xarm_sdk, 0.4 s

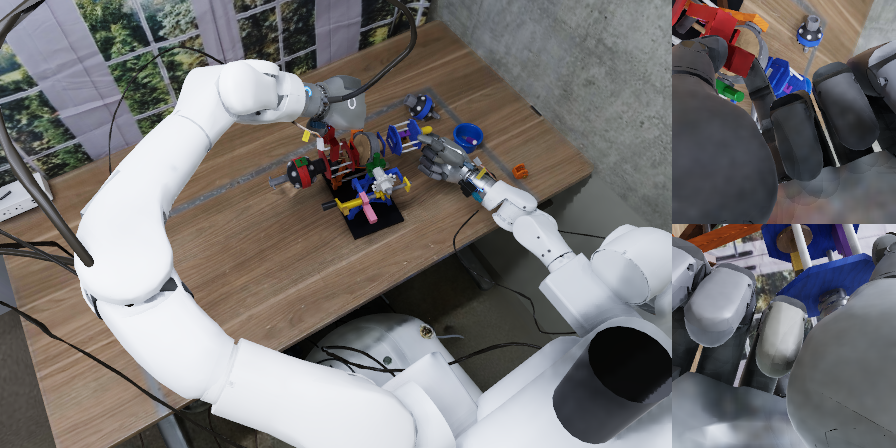R 507 -266 194, 50 78 37, -75 17 64, 67, tips -67 -116 238, -68 -200 238, -24 -130 145, -1 -129 144, 15 -131 138. L 523 -45 358, 59 -4 -81, -5 -100 1, 12, tips -51 158 218, -52 178 219, -26 152 124, -7 162 127, 13 158 114. Camera -15 290 1093, 42 -27 -87, -54 -84 0
right.set_servo_cartesian([507.1, -266.2, 194.2, 59.8, 42.0, 126.3])
right.set_gripper_position(599)
right.move_thumb(-67.3, -116.5, 238.1)
right.move_index(-67.6, -199.8, 238.0)
right.move_middle(-24.3, -130.2, 144.8)
right.move_ring(-1.3, -129.1, 144.3)
right.move_little(15.1, -131.5, 138.4)
left.set_servo_cartesian([522.7, -44.5, 358.0, 179.4, -36.3, -2.4])
left.set_gripper_position(106)
left.move_thumb(-51.1, 157.8, 218.3)
left.move_index(-51.9, 178.0, 218.6)
left.move_middle(-25.7, 152.1, 124.4)
left.move_ring(-7.4, 162.0, 127.1)
left.move_little(13.5, 157.7, 113.7)

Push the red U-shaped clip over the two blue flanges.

right.set_servo_cartesian([507.1, -266.1, 194.4, 59.7, 42.0, 126.3])
right.set_gripper_position(223)
right.move_thumb(-67.5, -116.1, 238.1)
right.move_index(-67.4, -199.3, 238.0)
right.move_ring(-1.3, -129.1, 144.4)
left.set_servo_cartesian([521.4, -99.0, 365.6, 179.0, -36.2, -5.8])
left.set_gripper_position(0)
left.move_thumb(-51.0, 157.9, 218.2)
left.move_index(-51.8, 177.8, 218.5)
